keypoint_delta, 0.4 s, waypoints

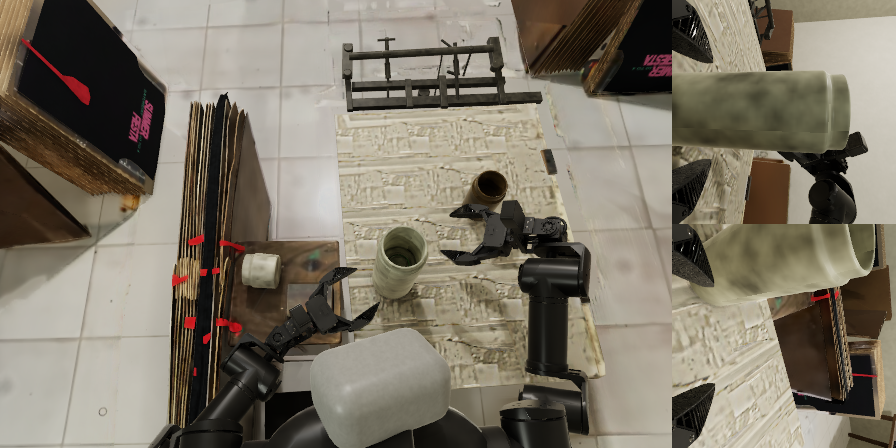R 255 1126 430, -80 55 26, 30 0 95, 92. L 77 1149 309, 84 0 54, 54 0 -84, 92. Camera 1258, 0 93 37, 100 0 0

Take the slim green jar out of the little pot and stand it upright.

R499500500500501500501501500 L557501537501499501501499501
